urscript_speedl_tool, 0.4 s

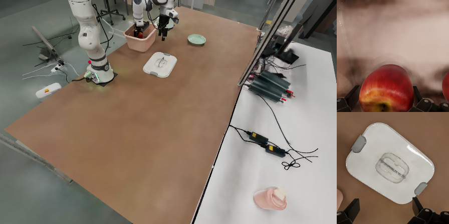R -15 644 1198, -12 99 -12, 32 -7 -94, 88. L -247 839 1566, -7 98 18, -45 13 -89, 86. Camera 868, 5 80 59, 100 -6 0

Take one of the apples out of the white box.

speedl(in_tool([0.000, 0.000, 0.000, 0.00, 0.00, 0.00]), a=5) # right
rq_move(1) # right
speedl(in_tool([0.002, 0.002, -0.009, 0.01, 0.00, -0.01]), a=5) # left
rq_move(152) # left
